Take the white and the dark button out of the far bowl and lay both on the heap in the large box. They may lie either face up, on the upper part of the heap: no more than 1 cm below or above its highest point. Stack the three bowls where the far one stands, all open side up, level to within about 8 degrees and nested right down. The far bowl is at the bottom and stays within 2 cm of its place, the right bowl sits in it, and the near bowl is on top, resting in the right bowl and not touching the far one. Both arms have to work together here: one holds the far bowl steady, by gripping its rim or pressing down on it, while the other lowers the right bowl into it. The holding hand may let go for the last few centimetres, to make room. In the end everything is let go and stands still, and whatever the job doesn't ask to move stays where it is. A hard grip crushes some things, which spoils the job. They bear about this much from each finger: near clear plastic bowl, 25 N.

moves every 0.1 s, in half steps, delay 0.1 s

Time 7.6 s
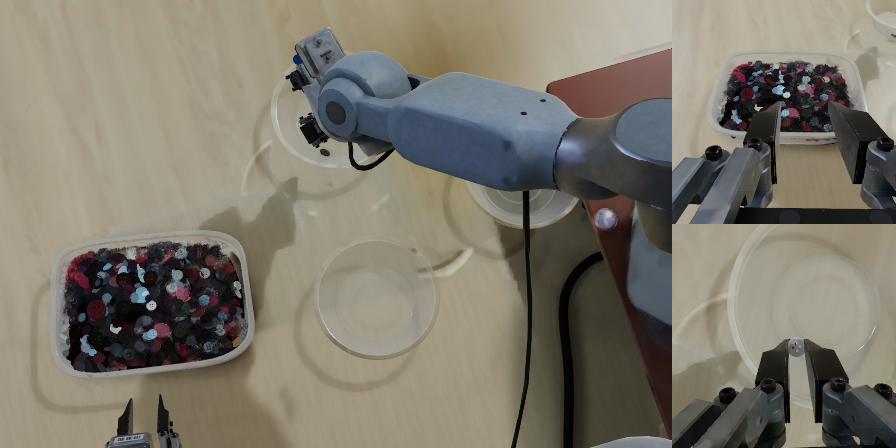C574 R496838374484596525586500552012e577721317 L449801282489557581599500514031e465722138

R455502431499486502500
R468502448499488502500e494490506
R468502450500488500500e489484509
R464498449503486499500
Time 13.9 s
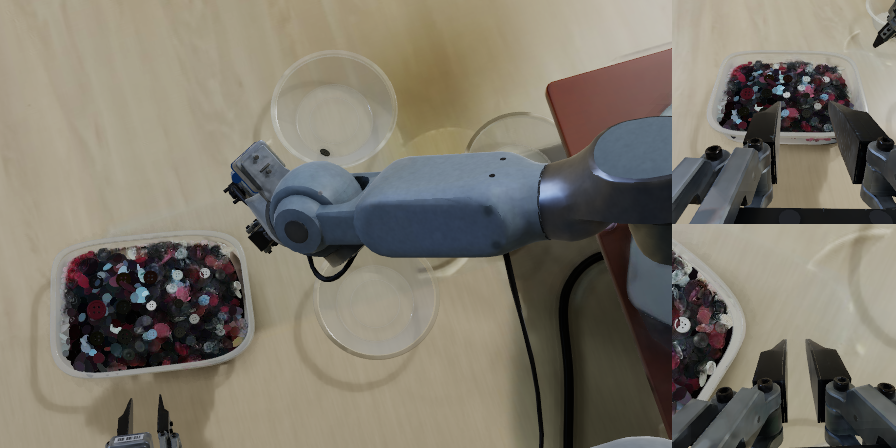C574 R480839343477595521573502569012e575723315 L449801282489557581599500514031e465722138

R534500545501510498500
R530498543501510498500e505480512
R539500550500514500500e508478513
R550500566503514499500
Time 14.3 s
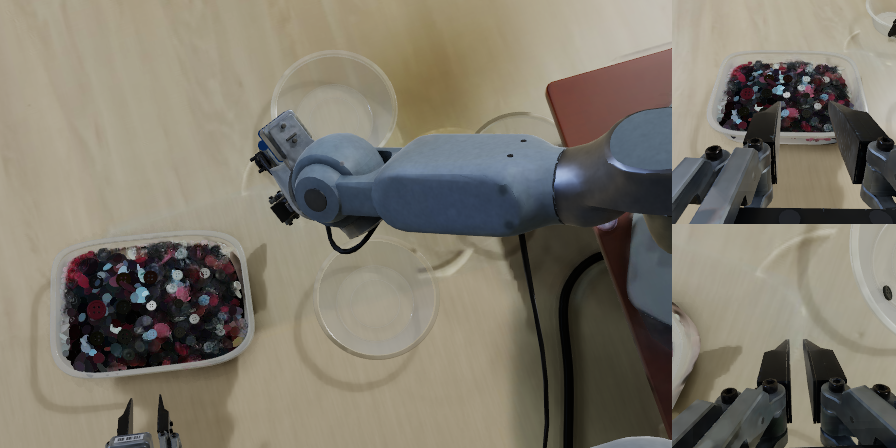C574 R487840352480595523578502562010e578721316 L449801282489557581599500514031e465722138

R540502546501510498500
R529500534501508498495
R523498533500508500495
R526498536500508500495
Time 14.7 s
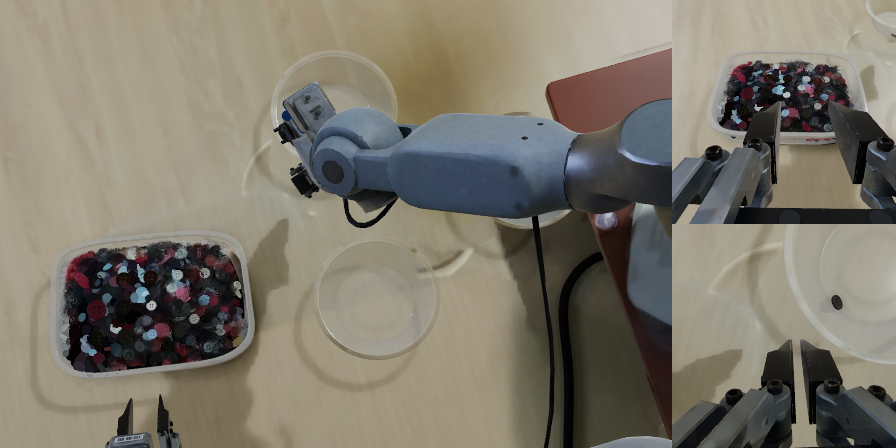C574 R494840360482595524582501557004e580719318 L449801282489557581599500514031e465722138

R524500531500508500500e499482510
R517498524e494480511
R516498522501502498500
R512498516501504498504
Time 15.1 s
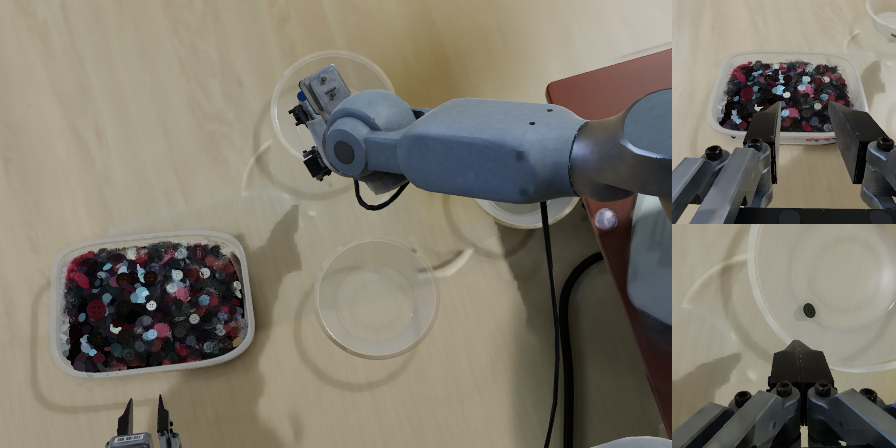C574 R498841365483595524585501553000e580717319 L449801282489557581599500514031e465722138

R510500516
R508498515
R510498516500504500500
R509498511e495484509
